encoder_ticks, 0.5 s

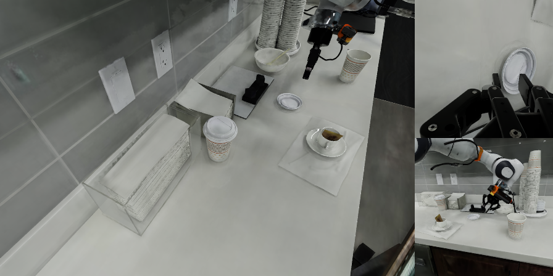R joints -28 52 4 -59 19 85 -50, 625 -187 79, -25 52 -81, -31 75 58, 26. Camera 271 601 576, 51 -43 -74, -64 -77 1
1728,2639,2099,1372,2269,3010,1484,26

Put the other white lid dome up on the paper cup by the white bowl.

1721,2690,2120,1432,2309,2978,1513,27
